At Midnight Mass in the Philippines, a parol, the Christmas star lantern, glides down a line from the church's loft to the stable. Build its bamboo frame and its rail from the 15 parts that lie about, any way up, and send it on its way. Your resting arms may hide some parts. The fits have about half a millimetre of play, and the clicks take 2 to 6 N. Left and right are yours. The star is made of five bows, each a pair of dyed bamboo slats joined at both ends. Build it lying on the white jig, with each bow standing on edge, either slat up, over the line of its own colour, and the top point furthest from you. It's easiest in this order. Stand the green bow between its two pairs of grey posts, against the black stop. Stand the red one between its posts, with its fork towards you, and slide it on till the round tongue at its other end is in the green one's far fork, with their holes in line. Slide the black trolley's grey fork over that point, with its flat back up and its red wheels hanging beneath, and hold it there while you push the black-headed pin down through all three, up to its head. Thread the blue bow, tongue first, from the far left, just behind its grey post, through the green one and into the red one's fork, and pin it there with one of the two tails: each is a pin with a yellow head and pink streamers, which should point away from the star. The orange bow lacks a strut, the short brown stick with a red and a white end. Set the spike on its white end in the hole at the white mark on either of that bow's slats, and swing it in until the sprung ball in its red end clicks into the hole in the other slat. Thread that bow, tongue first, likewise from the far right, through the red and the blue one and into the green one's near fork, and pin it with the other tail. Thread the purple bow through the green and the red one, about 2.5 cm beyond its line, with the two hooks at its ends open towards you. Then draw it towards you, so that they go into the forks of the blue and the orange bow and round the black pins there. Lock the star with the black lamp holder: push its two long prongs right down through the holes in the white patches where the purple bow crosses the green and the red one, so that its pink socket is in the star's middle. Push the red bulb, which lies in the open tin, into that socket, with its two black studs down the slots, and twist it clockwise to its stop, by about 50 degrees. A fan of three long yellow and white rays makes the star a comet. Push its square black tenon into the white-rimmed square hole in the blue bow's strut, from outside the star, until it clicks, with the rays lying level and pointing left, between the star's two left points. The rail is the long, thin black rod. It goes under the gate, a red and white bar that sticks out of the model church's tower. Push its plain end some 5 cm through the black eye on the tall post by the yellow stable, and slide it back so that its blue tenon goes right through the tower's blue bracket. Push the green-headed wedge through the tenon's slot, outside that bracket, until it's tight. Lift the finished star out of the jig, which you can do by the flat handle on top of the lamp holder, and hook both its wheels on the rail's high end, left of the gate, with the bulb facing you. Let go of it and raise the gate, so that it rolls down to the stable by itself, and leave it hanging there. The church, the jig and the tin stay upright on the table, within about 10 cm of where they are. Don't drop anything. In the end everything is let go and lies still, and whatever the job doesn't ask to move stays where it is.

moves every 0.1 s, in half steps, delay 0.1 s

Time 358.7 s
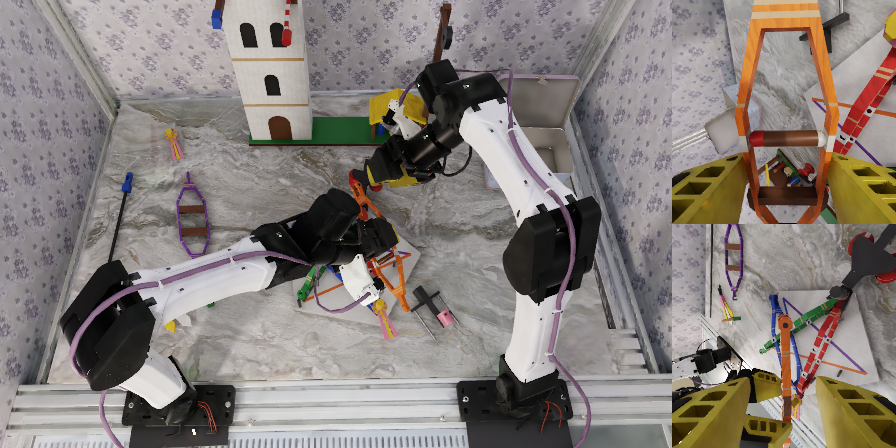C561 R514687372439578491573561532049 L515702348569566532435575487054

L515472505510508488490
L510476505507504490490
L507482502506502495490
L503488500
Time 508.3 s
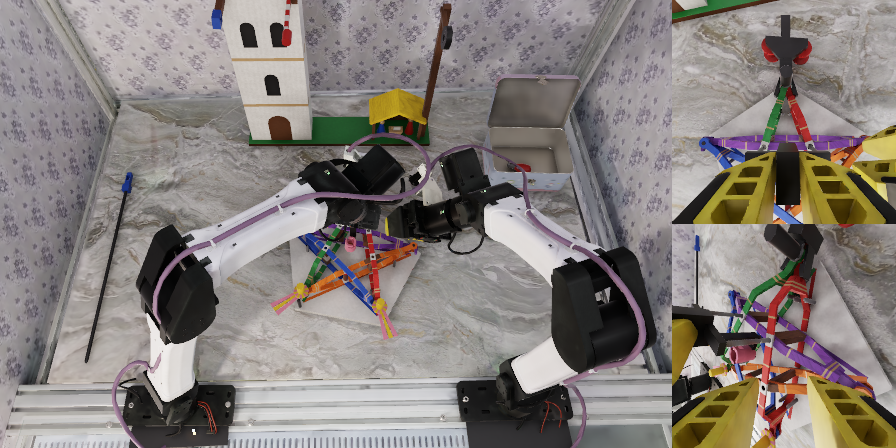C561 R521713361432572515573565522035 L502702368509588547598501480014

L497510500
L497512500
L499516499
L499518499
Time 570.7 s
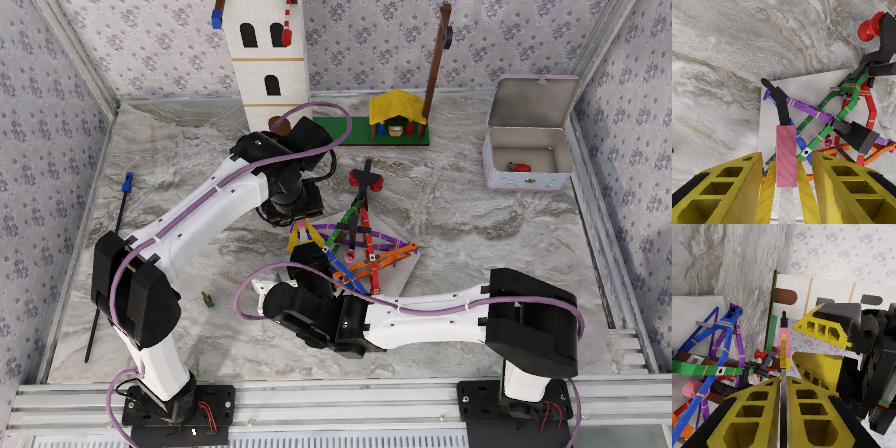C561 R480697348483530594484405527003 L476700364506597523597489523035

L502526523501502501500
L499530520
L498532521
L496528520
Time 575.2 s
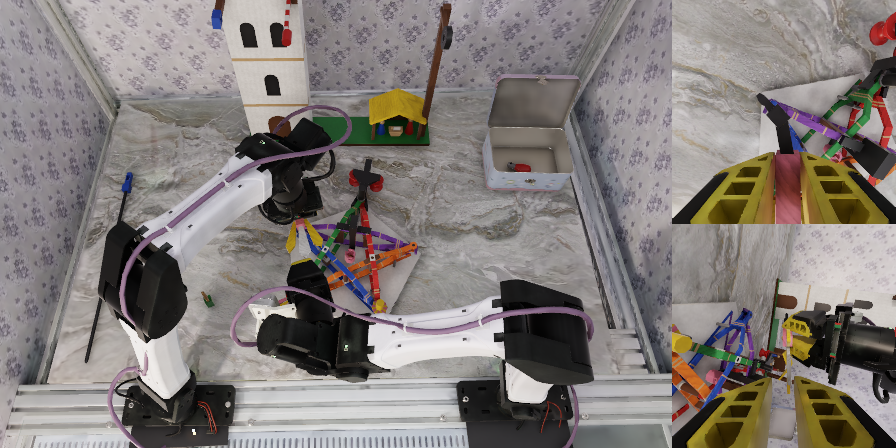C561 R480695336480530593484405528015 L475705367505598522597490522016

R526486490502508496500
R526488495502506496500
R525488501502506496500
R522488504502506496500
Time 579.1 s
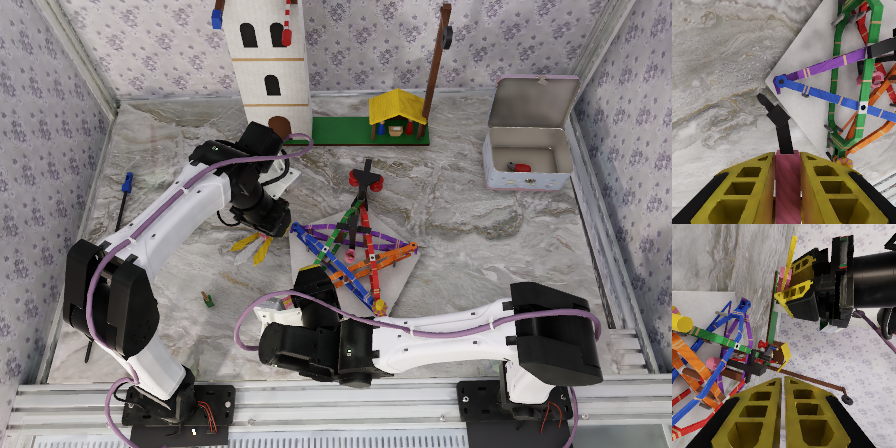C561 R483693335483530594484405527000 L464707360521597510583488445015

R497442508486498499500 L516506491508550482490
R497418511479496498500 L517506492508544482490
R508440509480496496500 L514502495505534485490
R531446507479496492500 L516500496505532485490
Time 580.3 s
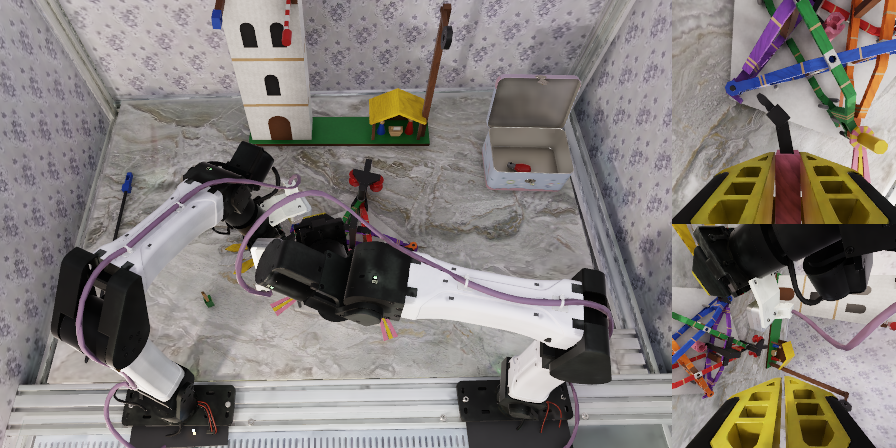C561 R489666343482556581489417555000 L466714354533594505543490410015

R530582527439514507500 L520506484517556477490
R517594525440516509500 L520506484518556475490
R513596523440518512500 L519506482518556475490
R513584520441520516500 L519518482518554475490
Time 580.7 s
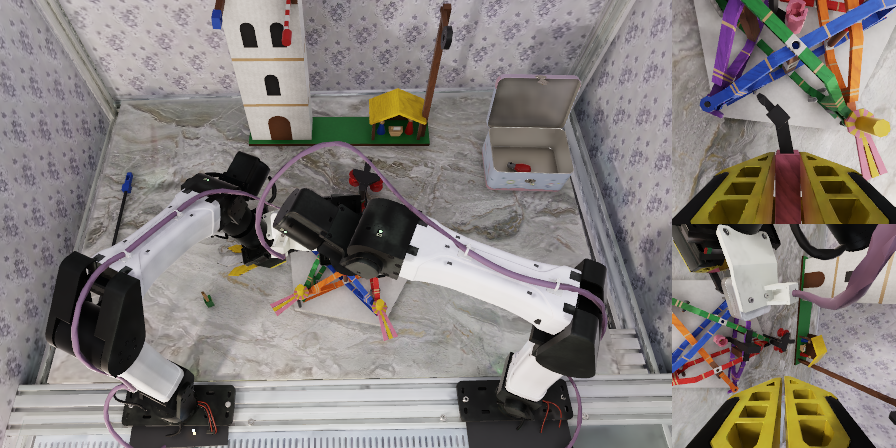C561 R493677351487574566499433574000 L466717351539592503519495402015

R515574519443522520500 L519530485518550475490
R515568516444524522500 L519542491512536478490
R515566513444524522500 L520546501509524481490
R515564511445524523500 L527542508506516483490
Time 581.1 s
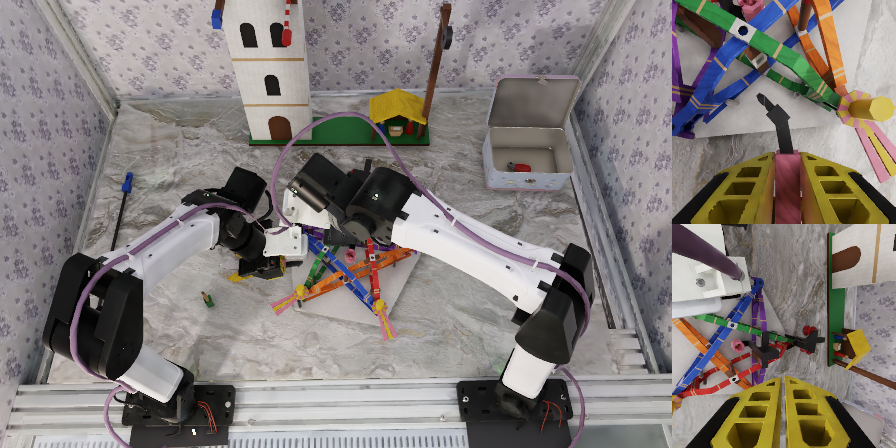C561 R496686358487586550516452586000 L467723348543590501501501400015

R517560509445524523500 L532542508502510485490
R518554508445526526500 L541532506498508486490
R517550506445526526500 L548520499496506487490
R517552504446526527500 L543508496495506488490
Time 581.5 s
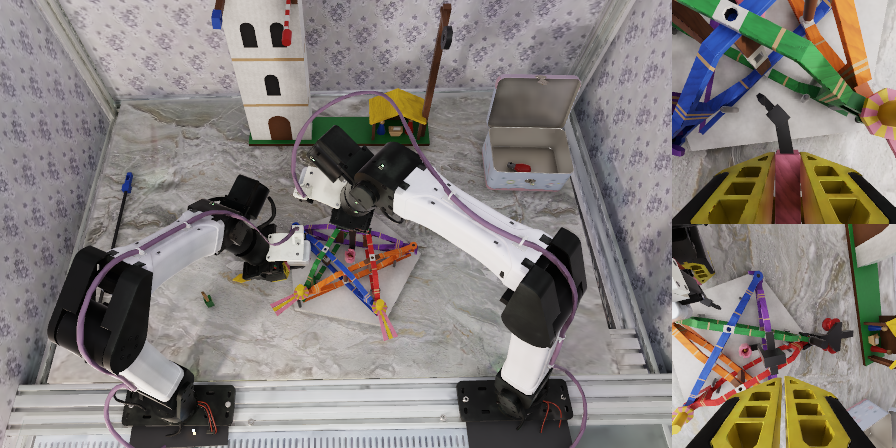C561 R500693365483592535533472590000 L469728349545589504498505400015

R516554499448526526500 L530506494492502488490
R509542489457518521500 L516508496491500490490
R501546480467510514500 L514508495489500491490
R495546474474504510500 L513510493489500491490
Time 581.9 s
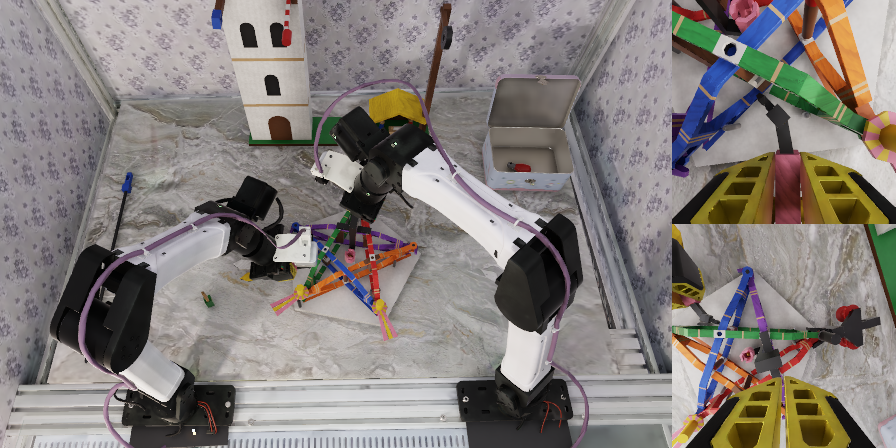C561 R503698368477595523545489589000 L472727350546589505497507400015

R495552474480502508500 L513510493488500492490
R497548481483502508500 L512506495490500493490
R495540488487502507500 L509500498493500493490
R495534491488502508500 L506494500
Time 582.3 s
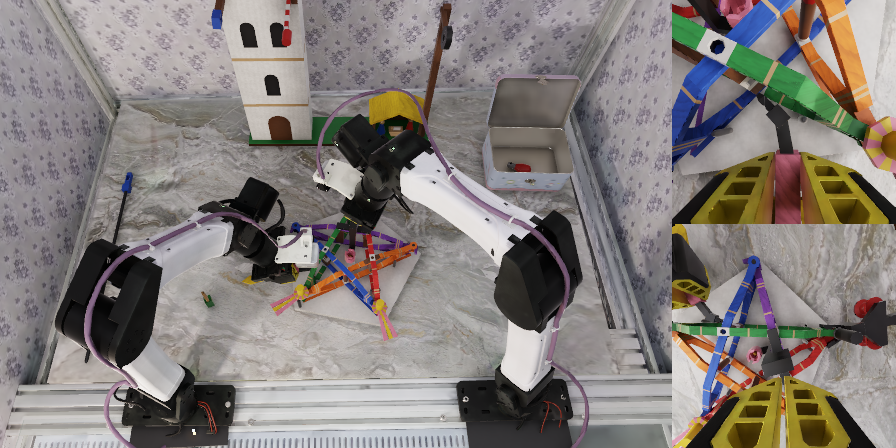C561 R503704366477595519545494589000 L473729348548588501497502400015

R496534490490502507500 L504496502
R498534489488502505500 L503498503
R498530489488502505500
R496528490488502505500 L500498503
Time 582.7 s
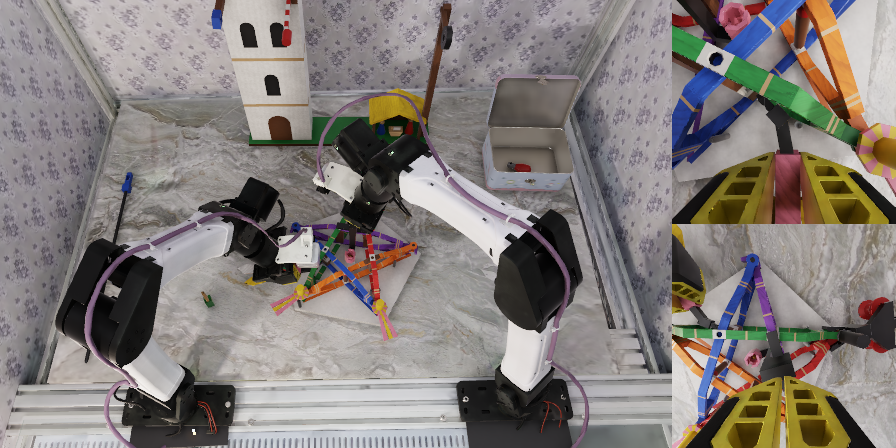C561 R503706367476595519545494589000 L474729348550587499497501400015

R499528487488502505500 L500498503
R501526486487502504500 L500498503
R501524486487502504500 L498498504
R499522487487502504500 L498498504
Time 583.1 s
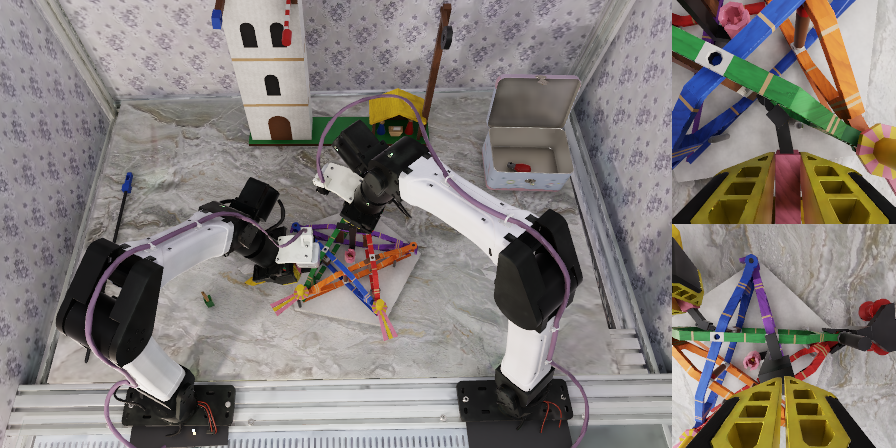C561 R503707367476595519545494589000 L474729348550587499497501400015

R499522487487502504500 L500498503
R499520487487502504500
R500520489489502502500 L500498503
R502514490491502502500
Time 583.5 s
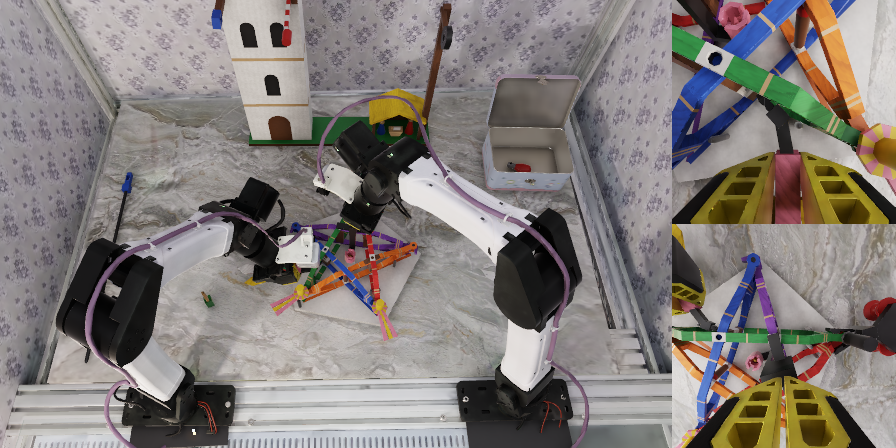C561 R502708366475595516546497589000 L474729348550587500497501400015

R500508494
hold
hold
hold
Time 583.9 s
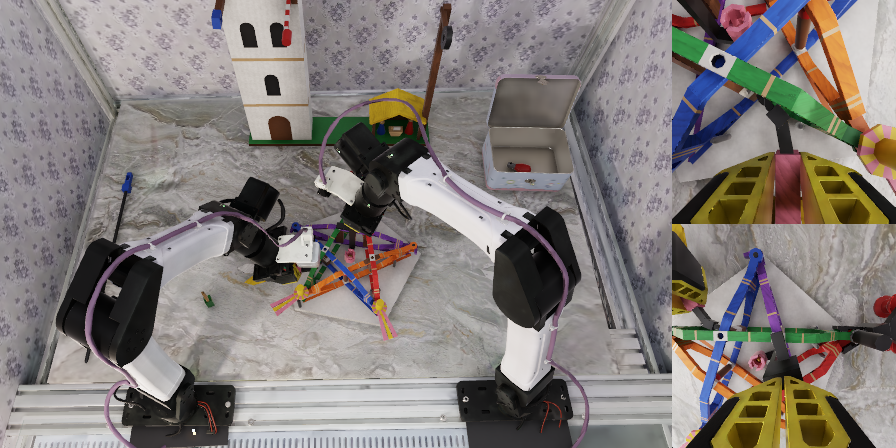C561 R502709365474596514547500589000 L474729348550587500497502400015

L500500503
L503500506501500501490
L504500507
L505504506503500503490
L501506504
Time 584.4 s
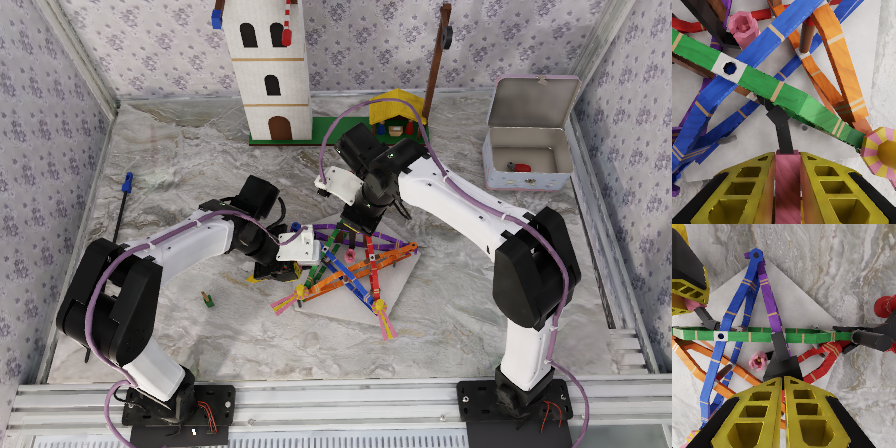C561 R502709365474595514547500589000 L474728349550586501497503400015

L499508501
L497508500
L499508499
L499508499
L499508499
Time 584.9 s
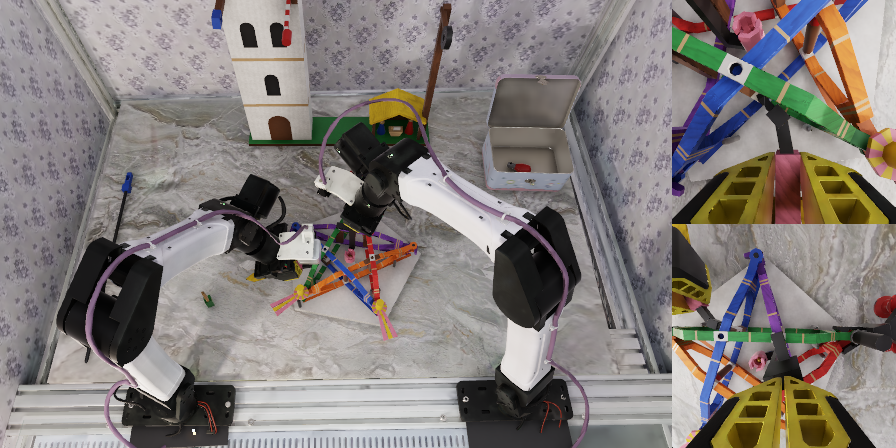C561 R502709365474595514547500589000 L474728350550587502497504400015

L500506497
L500504497
hold
hold
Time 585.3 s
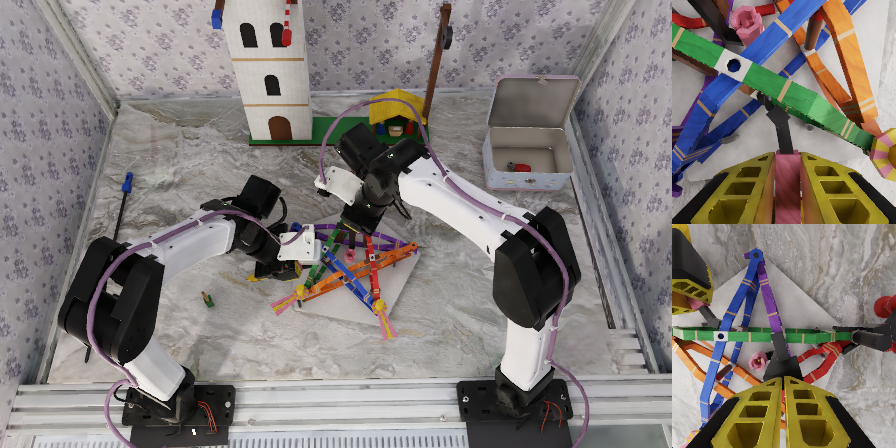C561 R502709365474595514547500588000 L474729350549587502497504400015

hold
L500502497
L502502496
L502502496499502501490
L503502494
L502500496
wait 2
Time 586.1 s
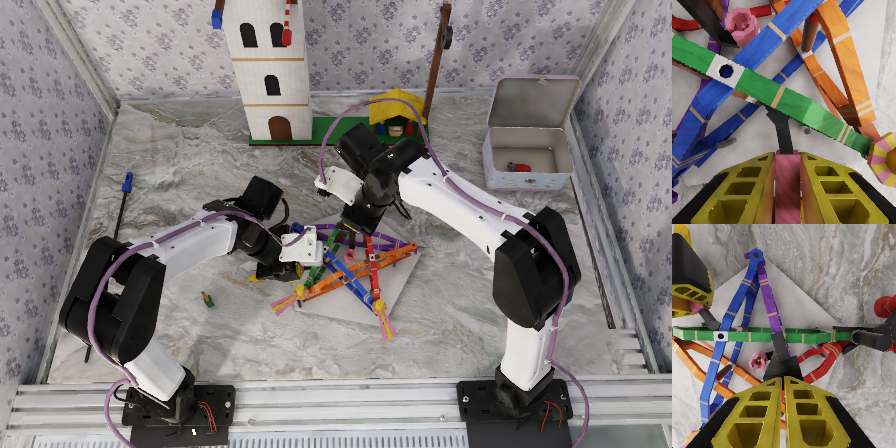C561 R502709365474595514547500588000 L475729349549587501496503400015

hold
L500498500
L501498501
L503498503
L504498504499502499490
L504498504
L506498503
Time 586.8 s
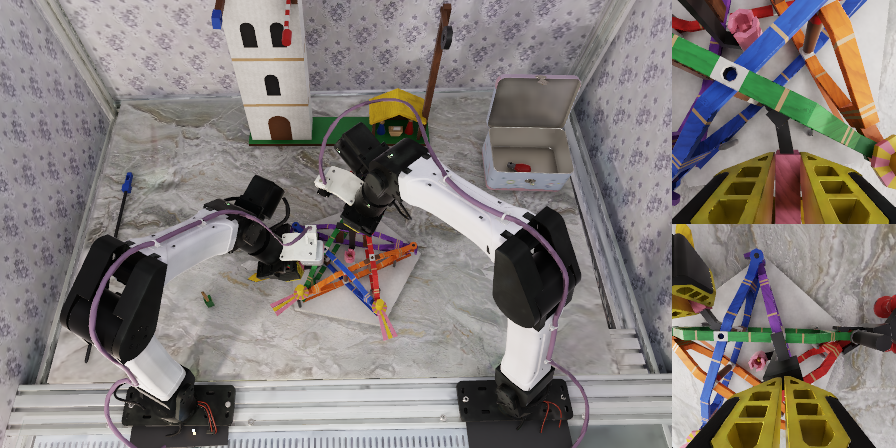C561 R502709365474595514547500588000 L475729350549587501496504400015

hold
hold
hold
hold
R504506496497500497500 L503500500
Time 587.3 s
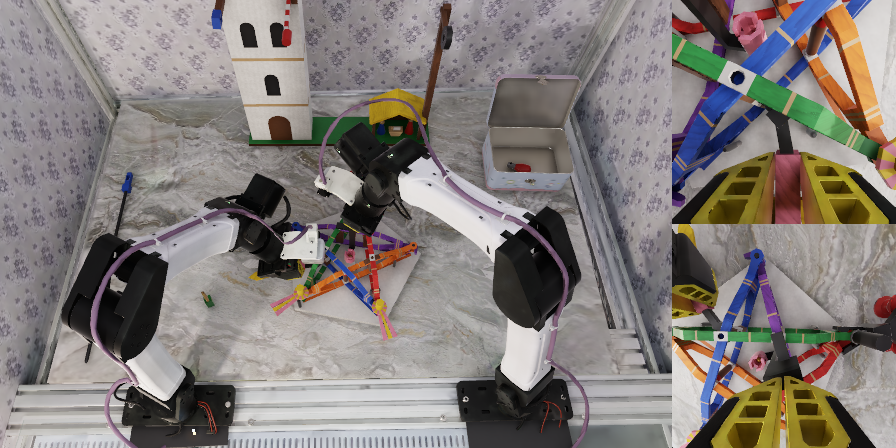C561 R502709365474595514547500588000 L475729351549587501496503400015

R509514492495500494500 L504500502
R512520489493500493500 L511494512504500496490
R515526486491500490500 L516488523509500492490
R513526488492500491500 L521482532515500489490
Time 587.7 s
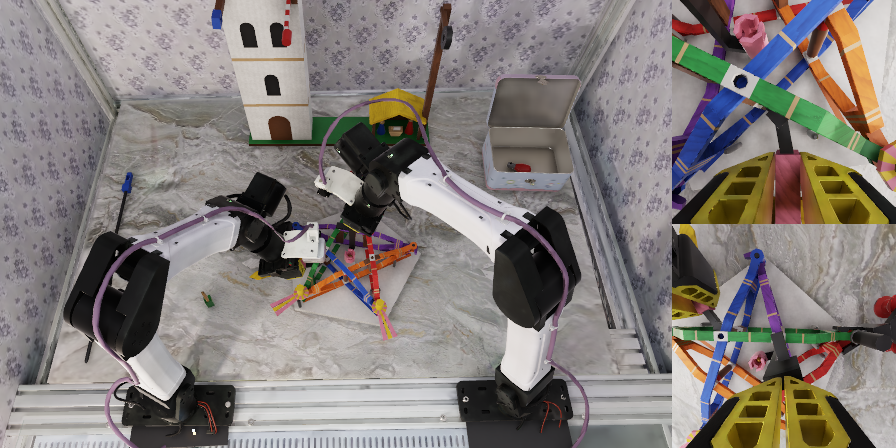C561 R502709365474595514547500588000 L476729351549587500496503400015

R512526489492500491500 L527476541518500487490
R512526489492500491500 L528476542519500485490
R512526489492500491500 L529474544520500487490
R512524489492500491500 L529472544520500487490
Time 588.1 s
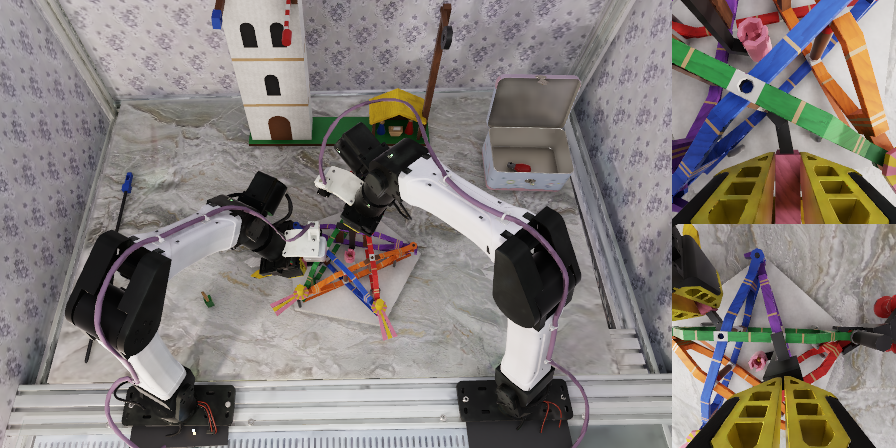C561 R502709365474595514547500588000 L477729352550587501496504400015

R512524489492500491500 L525474539518498487490
R513526488492500491500 L524476538516498488490
R512526489492500491500 L521480532513498491490
R512524489492500491500 L519482529512498492490
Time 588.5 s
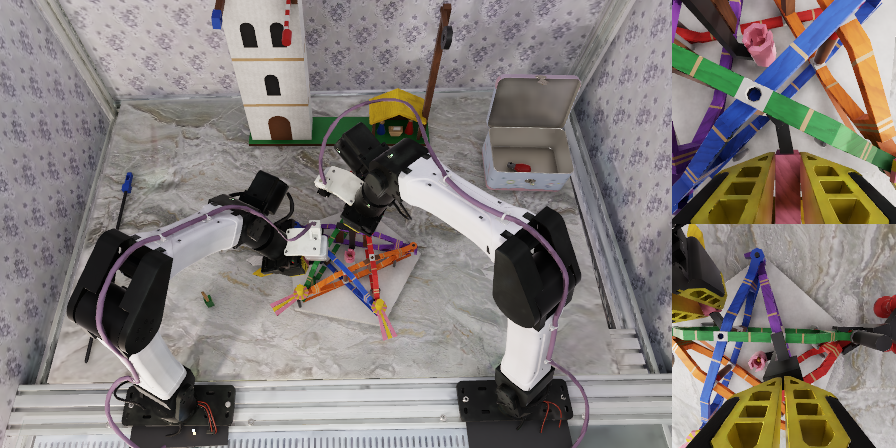C561 R502709365474595514547499588000 L477729352550587501495504400015

R512524489492500491500 L517484525509498495490
R513526488492500491500 L515488519506498495490
R513526488492500491500 L515488519507498496490
R510520491493500493500 L512490516507498496490
R509516492495500494500 L509492513506498497490
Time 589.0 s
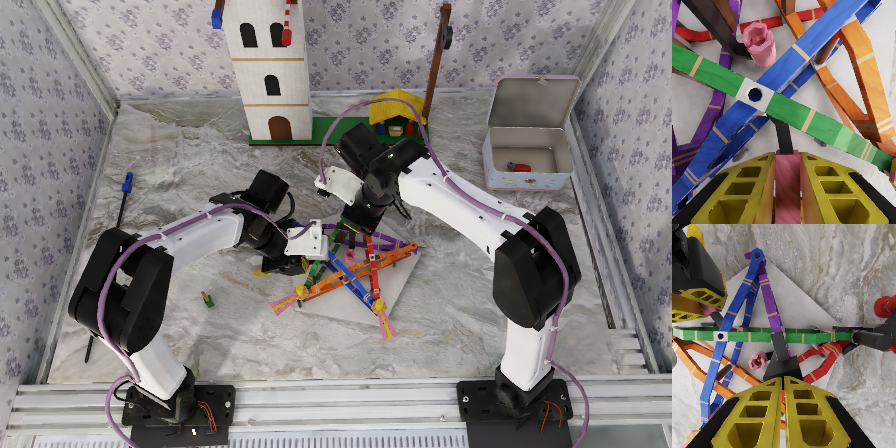C561 R502709365474595514547499588000 L477729352549587501496503400015

R509518492495500494500 L509492513506498497490
R509518492495500494500 L509492513506498497490
R509518492495500494500 L509492513506498497490
R509518492495500494500 L509492513506498497490
R509518492495500494500 L509492513506500497490
R509518492495500494500 L509492513506500497490
R509518492495500494500 L509492513507500496490
R509518492495500494500 L509492513506500495490
R509518492495500494500 L509492513506500495490
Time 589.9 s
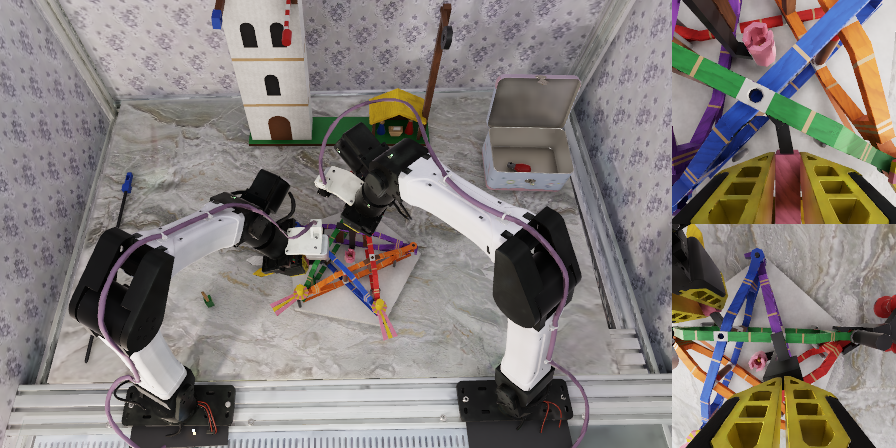C561 R502709365474595514547499588000 L478729352549587501496503400015

R509518492495500494500 L509492513506500495490
R509518492495500494500 L509494513506500495490
R507518493495500494500 L509494513507500496490
R509518492495500494500 L508494512507500496490
R509518492495500494500 L508494512506500495490
R507518493495500494500 L508494512506500495490
R506518492495500494500 L508494512504500496490
R506518492495500494500 L507494510504500496490
R506518492495500494500 L507494510504500496490
R506518492495500494500 L507494510504500496490
R506518492495500494500 L507494510504500496490
R506518492495500494500 L507494510504500496490
R506518492495500494500 L507494510504500496490
R506518492495500494500 L507494510504500496490
R506518492495500494500 L507494510504500496490
R503502494497500497525 L503498503503500497514
R501486499499500499525 L497504494500500500510
R512460508499500496517 L497494494500500500509
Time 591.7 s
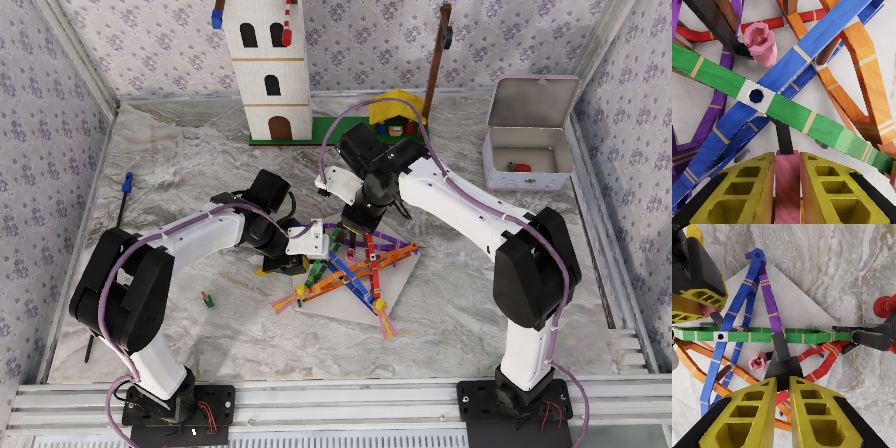C561 R503709366474595515547499588024 L479728354550586503496506400026

R522434518498500491500 L487490482493500504500
R522430524 L487488482493500504500
R535458541503498494500 L488462481497500506500
R552498547502496490500 L489434483500500506500
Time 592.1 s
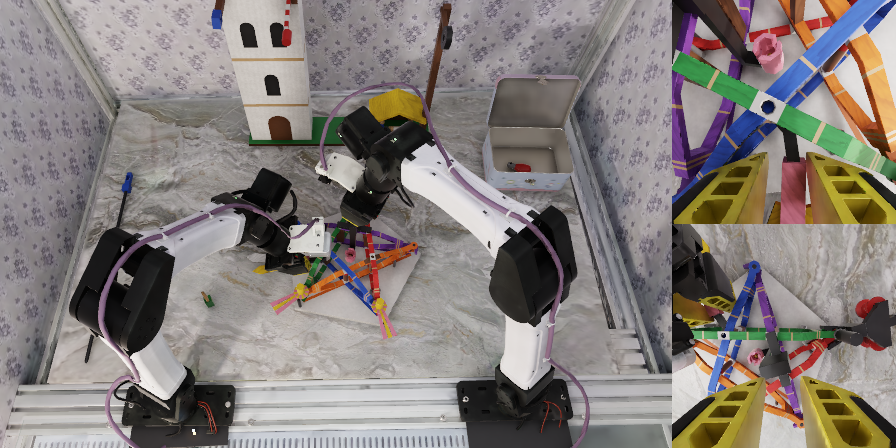C561 R504701369475596515548499588025 L479728354550586503496506400026

R558516563503496489500 L489410483504500507500
R541510557506494492500 L484422482502500509500
R540502558510492493500 L477434481507498513500
R540496564513492493500 L470446482511494517500
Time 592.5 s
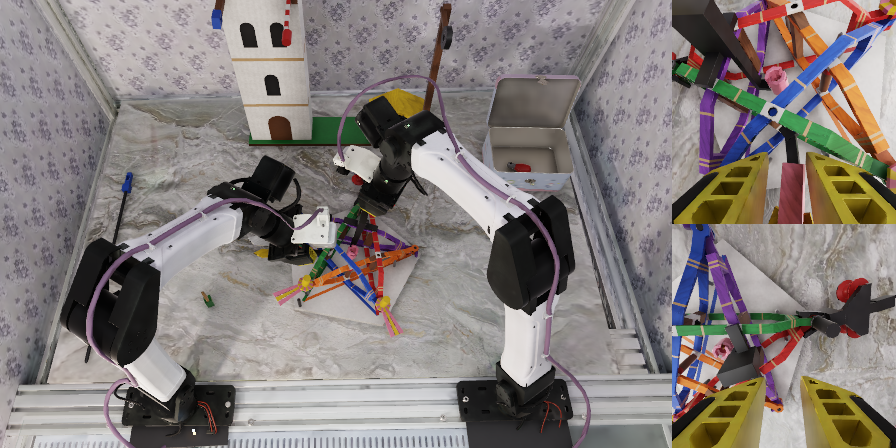C561 R514707376481597513548498587025 L483715356553584508494513401026

R548498576514492495500 L467444479517492522500
R538498568514494495500 L462466467508492523500
R541500565514492495500 L456474464506490524500
R542498570516492496500 L452476468507488526500
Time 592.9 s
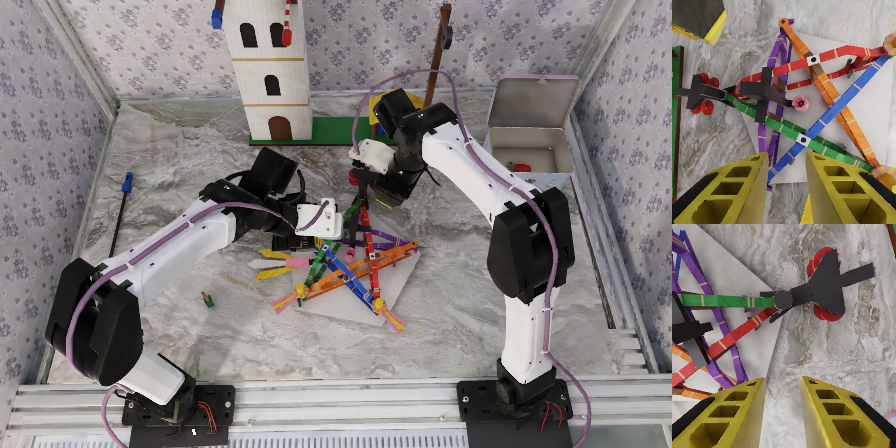C561 R522711382485598514548495588025 L486704358554582522495528404026

R550502581517492495500 L452466465512488525500
R542498573517494498500 L453472467508488523500
R544498571517492495500 L456480473508486520500
R548496570517490495500 L458492478509484522500
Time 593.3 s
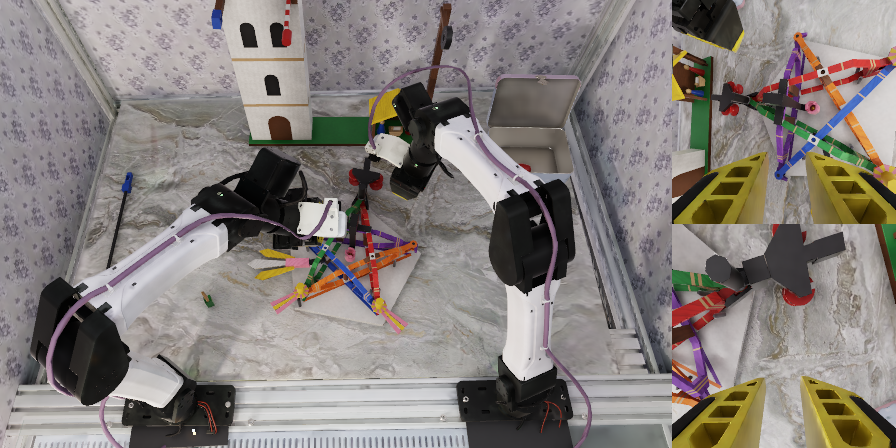C561 R531714390488598515547492588025 L487695357552578533497540409026

R559502576519492494500 L463492483513484520500
R549498569517494495500 L461496484509486519500
R552492566517492495500 L470508497512484516500
R555488566517490495500 L480522508514482515500
